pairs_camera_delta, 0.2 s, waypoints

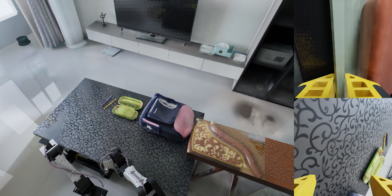R -208 386 1113, -37 -2 93, -35 -92 -16, 62. L -619 496 1452, 25 8 96, 25 -97 2, 9. Camera 1214, 0 -66 -75

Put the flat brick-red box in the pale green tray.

R: position x=+0 y=+0 z=+0 rotation rx=-0.1 ry=+0.0 rz=+0.0 grip=+1 | L: position x=-1 y=+1 z=+11 rotation rx=-0.1 ry=-1.0 rz=+0.7 grip=-9
